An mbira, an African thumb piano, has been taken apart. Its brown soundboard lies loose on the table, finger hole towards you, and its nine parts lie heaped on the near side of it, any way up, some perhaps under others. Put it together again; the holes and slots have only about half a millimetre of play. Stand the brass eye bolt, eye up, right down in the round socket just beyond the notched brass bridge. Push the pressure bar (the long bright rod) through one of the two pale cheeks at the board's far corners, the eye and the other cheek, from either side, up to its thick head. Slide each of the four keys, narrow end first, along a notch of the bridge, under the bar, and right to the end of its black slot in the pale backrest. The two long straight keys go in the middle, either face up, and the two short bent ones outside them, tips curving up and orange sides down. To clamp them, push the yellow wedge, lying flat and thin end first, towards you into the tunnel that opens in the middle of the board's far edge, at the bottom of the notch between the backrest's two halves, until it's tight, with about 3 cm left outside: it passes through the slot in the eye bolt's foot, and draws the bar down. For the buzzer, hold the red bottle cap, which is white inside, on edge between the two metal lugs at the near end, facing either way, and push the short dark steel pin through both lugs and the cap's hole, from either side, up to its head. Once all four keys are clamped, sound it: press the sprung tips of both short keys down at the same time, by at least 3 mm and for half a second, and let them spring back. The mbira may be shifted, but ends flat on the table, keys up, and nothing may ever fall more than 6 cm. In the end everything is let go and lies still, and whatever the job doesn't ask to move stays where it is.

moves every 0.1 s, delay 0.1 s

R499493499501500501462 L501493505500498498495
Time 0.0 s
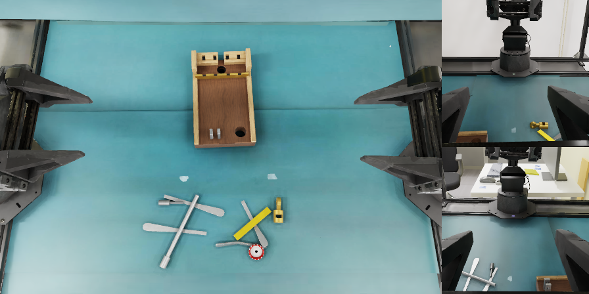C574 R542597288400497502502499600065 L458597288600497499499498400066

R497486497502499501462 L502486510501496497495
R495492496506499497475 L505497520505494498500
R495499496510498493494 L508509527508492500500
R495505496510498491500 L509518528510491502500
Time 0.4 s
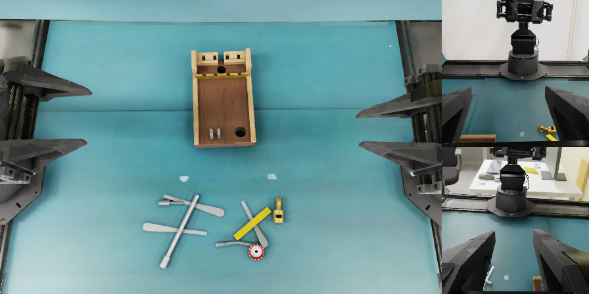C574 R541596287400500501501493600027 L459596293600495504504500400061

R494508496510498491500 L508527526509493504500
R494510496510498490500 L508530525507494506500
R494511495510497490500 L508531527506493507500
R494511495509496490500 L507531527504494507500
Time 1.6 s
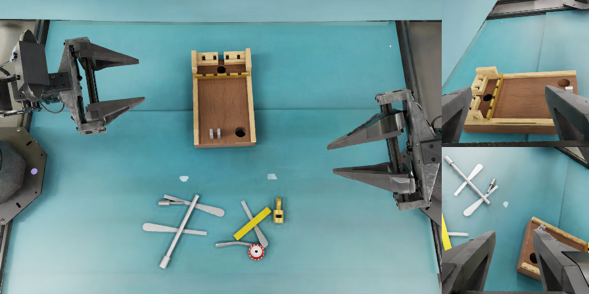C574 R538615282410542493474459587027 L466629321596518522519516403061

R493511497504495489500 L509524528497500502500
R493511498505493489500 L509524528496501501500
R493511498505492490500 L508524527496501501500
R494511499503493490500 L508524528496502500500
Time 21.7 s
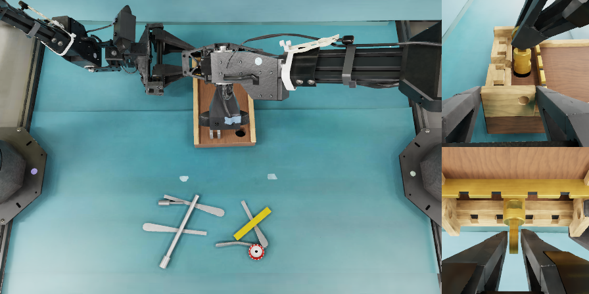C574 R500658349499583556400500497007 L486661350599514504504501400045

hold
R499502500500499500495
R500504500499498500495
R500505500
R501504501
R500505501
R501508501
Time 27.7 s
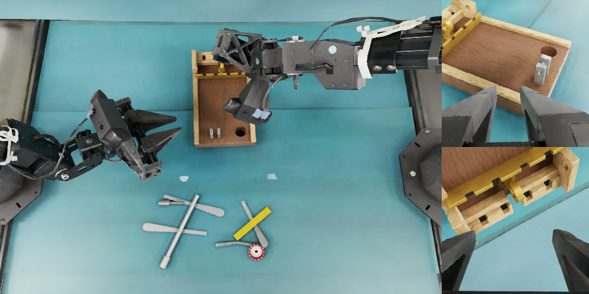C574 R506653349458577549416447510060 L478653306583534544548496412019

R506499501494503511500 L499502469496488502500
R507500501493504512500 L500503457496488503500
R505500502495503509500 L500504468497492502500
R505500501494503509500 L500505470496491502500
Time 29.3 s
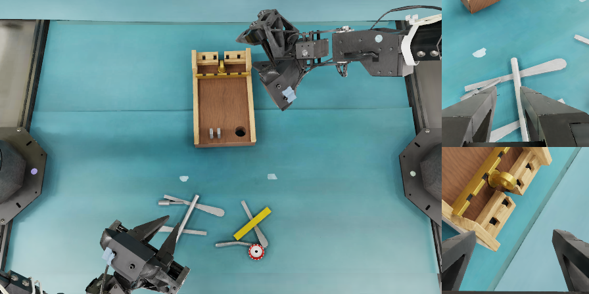C574 R512652349431564534450424542060 L477659262544554572586499448019

R509501501484504515500 L500519484498490502500
R509501501482505516500 L501518492499496501500
R509501501482505515500 L501511496
R509502501482505515500 L502504496
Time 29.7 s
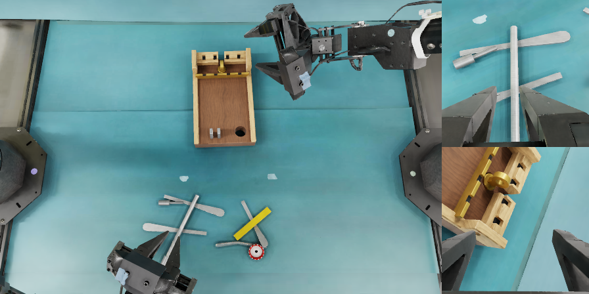C574 R515651350421556526466426558060 L476665258534557575590502457019

R508503501481504514500 L503500497
R509506500479504514500 L502499497
R510507501479503513500 L502499497
R509508500479503512500 L502499498
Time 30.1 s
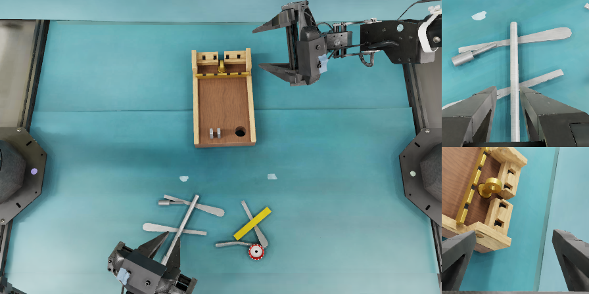C574 R518650350413546519482435574060 L476666258534558575590502457019

R509508501479503512500 L502499498
R508508500479502512500 L502499498
R508509500478502512500
R507509500478501511500
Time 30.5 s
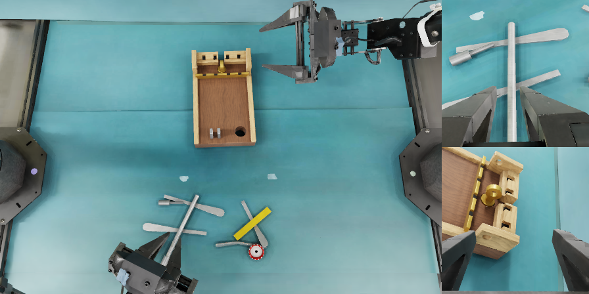C574 R521651351407536512493453588060 L476666257534557574591501457019

R506511500477500511500
R505512501478500511500
R502513502478499511500
R499514503479499510500
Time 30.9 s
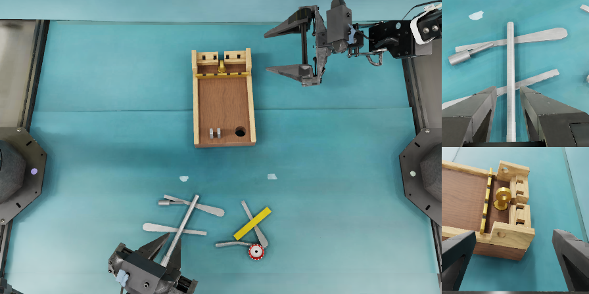C574 R523654350403525503497477597060 L477666257535557574590501457019

R497514502482498508500
R497513502487498506500
R497511502491499504500
R497510503492500503500
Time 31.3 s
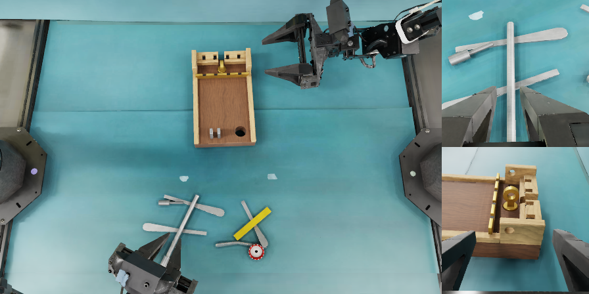C574 R522658350401517496496497600060 L477666257535557574590501457019

R495508502494500502500
R493505502497500502500
R492504502
R493503501
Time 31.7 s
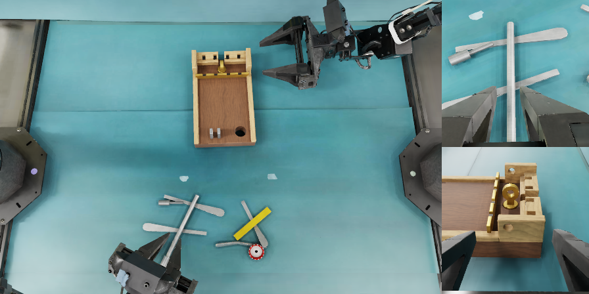C574 R521659351401515496496500600060 L477666257535557574590501457019

R495502500
R496502499
R497503499
R497503499
R497503499
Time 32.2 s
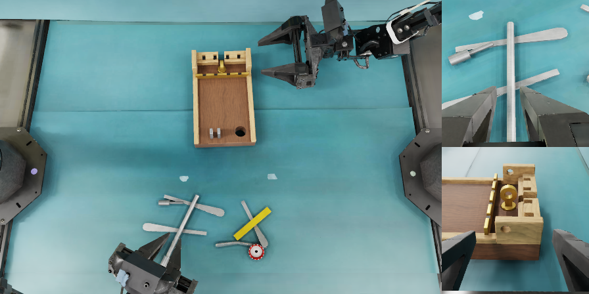C574 R521660351401515496496500600060 L477666257535557574590501457019

R497501499
hold
hold
hold
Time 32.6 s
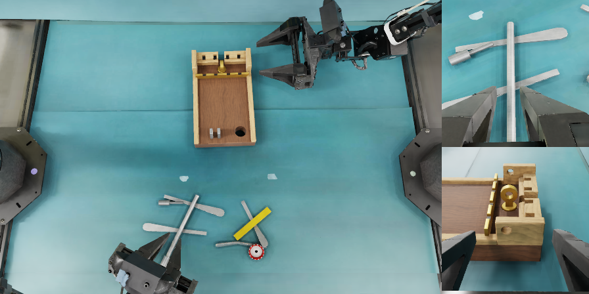C574 R520660351401514496496501600060 L477666257535557574590501457018

hold
R496501501 L501504500
R492502502 L501508500
R489502502 L500511500
R489503501 L501511500
R493502501 L501508500
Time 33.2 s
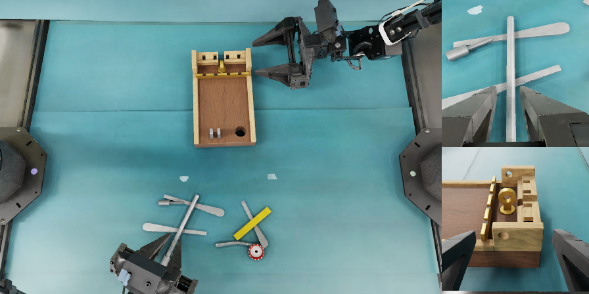C574 R517661351401514495496501600060 L476668257534557574590501457018

R494502502 L501506500
R493502502 L501506500
R493502502500501500500 L501507500
R496502501 L501507500
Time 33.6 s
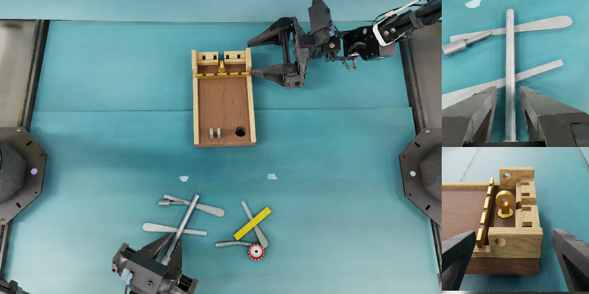C574 R515661352401514496496501600060 L476671257534557574590501457018

R498500502 L501507500
L501504500
L501503500
L501502501
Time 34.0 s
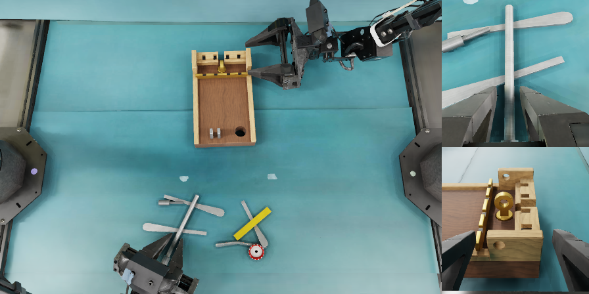C574 R514661352401514496496501600060 L477672257535557575590501457018

L501502501
L500502501
L500502501
L500502501
L500502501
R500500500500500500460 L500502501500499500482
R500500500500500500460 L500502501500499500482
R501500500500500500460 L500501501500500500494
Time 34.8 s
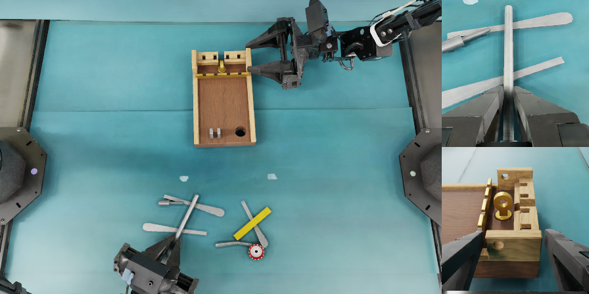C574 R514661352401514496496501600045 L477672257535556575590501457007

R501500500500500500460 L499502501500500500494
R501500500500500500460 L500501500499500500494
R501501500500500500460
hold
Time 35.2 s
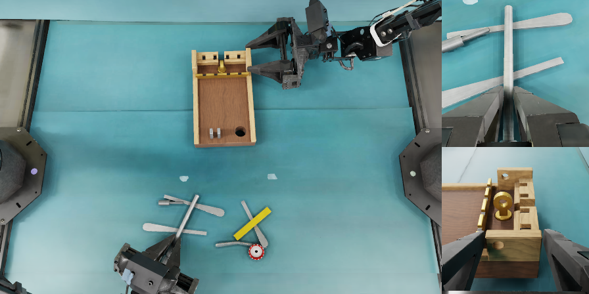C574 R514661352401514496496501600045 L477672257535556575591500457007

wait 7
L499490502498499499494
L499479503496499497494
L497465511494502497494
L495455519492506497494
L494461528492512501494
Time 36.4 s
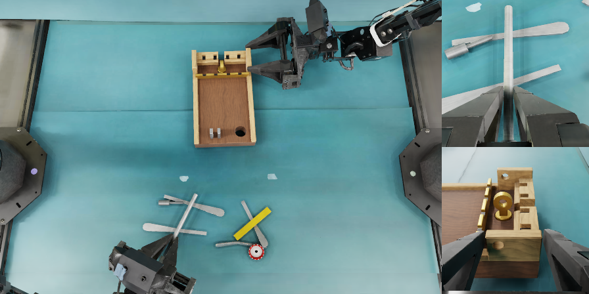C574 R514661352401514496496501600045 L476666258538560571590496456007

L493471533493516505494
L492481538495519506494
L491486541495520506494
L490491543496519506494
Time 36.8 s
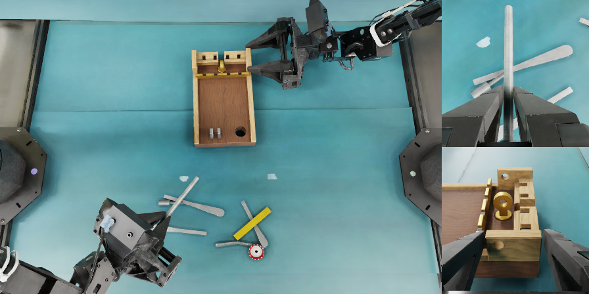C574 R514661352401514496496501600045 L474657268547568556579496439007

L489494543496518505494
L490496534497513503494
L490498533498512502494
L489500536498513502494
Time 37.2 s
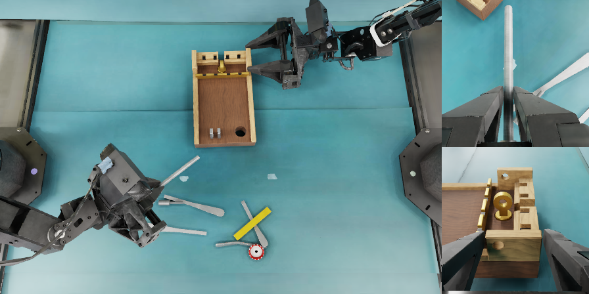C574 R514661352401514496496501600045 L470655282554574541564496423007

L488500542498513502494
L492500530499508501494
L491501529500507500494
L489502531501509500494
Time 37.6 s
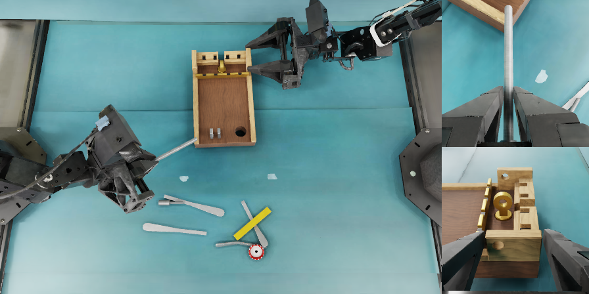C574 R514661352401514496496501600045 L468654292557575533555495416007

L488501541500509500494
L490502531500506500494
L490502530500505499494
L489503531501507499494
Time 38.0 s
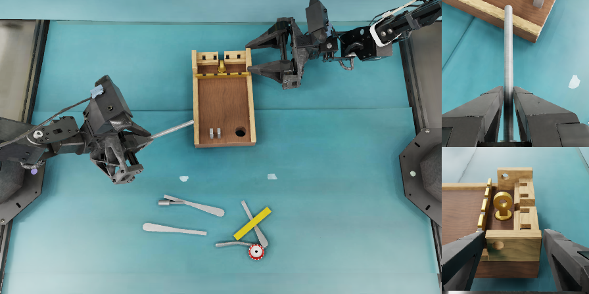C574 R514661352401514496496501600045 L465654304561574527546495411007

L487502540502506499494
L490502529501504499494
L490502528501504498494
L490502530501506498494
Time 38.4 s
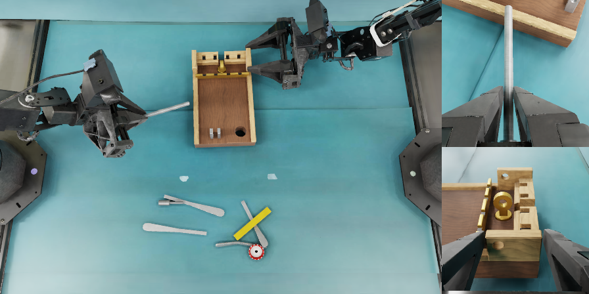C574 R514661352401514496496501600045 L462654315565572525539496408007

L487502540502506498494
L490504529502504500494
L490505527502505499494
L492503530502508497494
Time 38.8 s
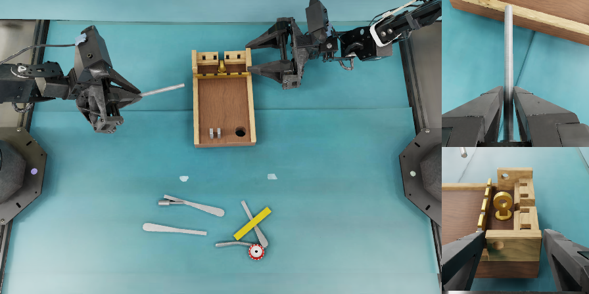C574 R514661352401514496496501600045 L458654326568570522533498406007

L490502539502507495494
L493500530501504496494
L496501526501506495494
L499502523502509495494
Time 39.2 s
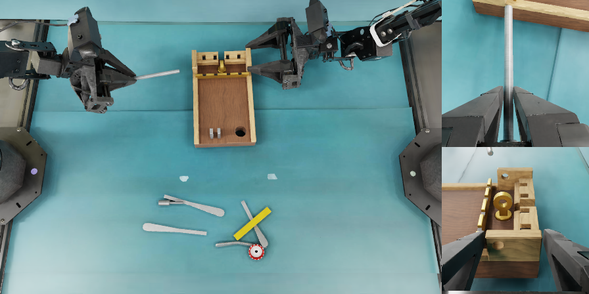C574 R514661352401514496496501600045 L455655336572567518524500403007

L498502525502508494494
L498501522501507494494
L499501514500505496494
L501503511500506496494
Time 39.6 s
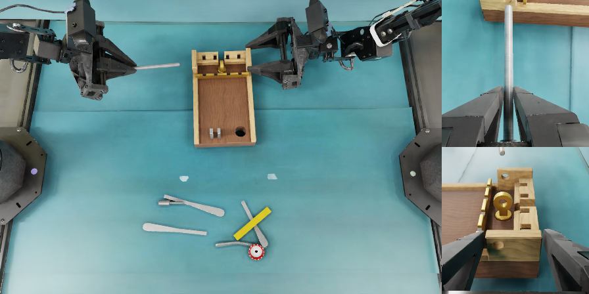C574 R514661352401514496496501600045 L454656343577563511514501401007

L503505508500507496494
L503505508500507496494
L503503507500505496494
L504503505500502497494
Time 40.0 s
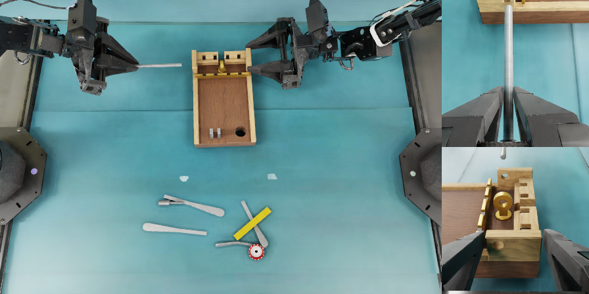C574 R514661352401514496496501600045 L455658345580560504504501400007

L505504504
L506504504
L505502502
L505500501
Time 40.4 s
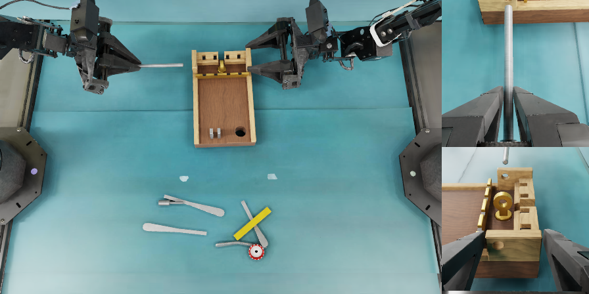C574 R514661352401514496496501600045 L456660346581559504504500400007

L504499501
L503499501
L503499501
L503499501
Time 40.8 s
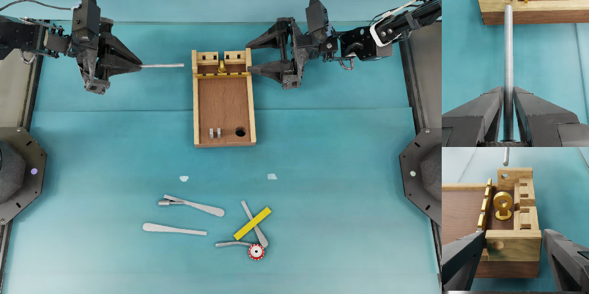C574 R514661352401514496496501600045 L456660346581559504504500400007

L502499501
hold
hold
hold
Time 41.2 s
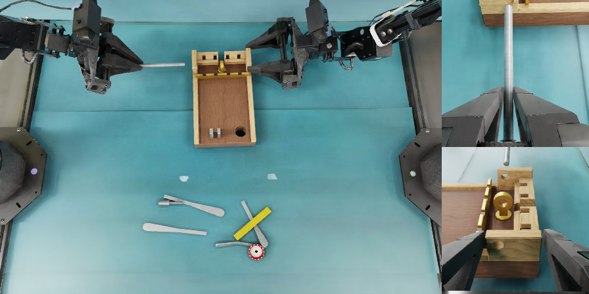C574 R514661352401514496496501600045 L457660346581558504504501400007

L503502500
L504504500
L506506500500501499494
L506506500
L506504500
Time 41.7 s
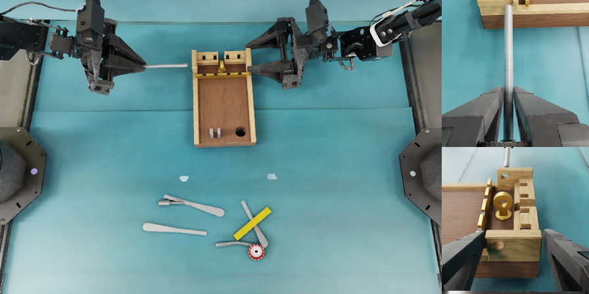C574 R514661352401514496496501600045 L458661346582558504504501400007

L506502499499501499494
L504500500
L502500500
hold
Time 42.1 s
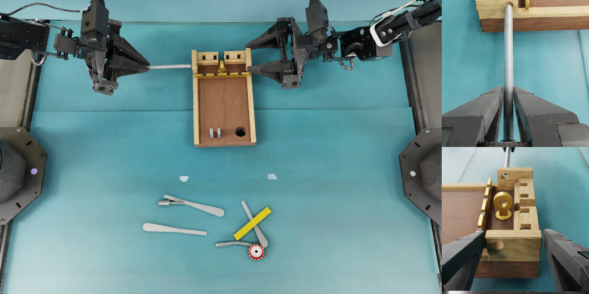C574 R514661352401514496496501600045 L460662347582557503503500400007

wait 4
L502500499
L504501498
L505501498
L506501499
L508500499
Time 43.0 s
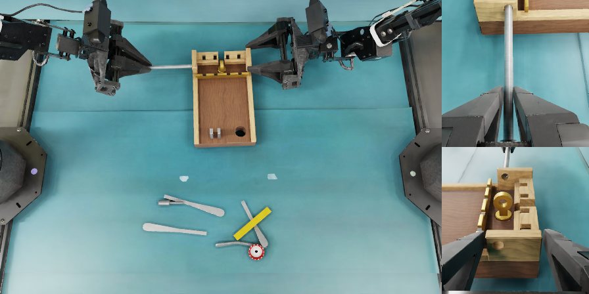C574 R514661352401514496496501600045 L461662346582557503503500400007

L509500499
L507500499
L507500499
L508500499
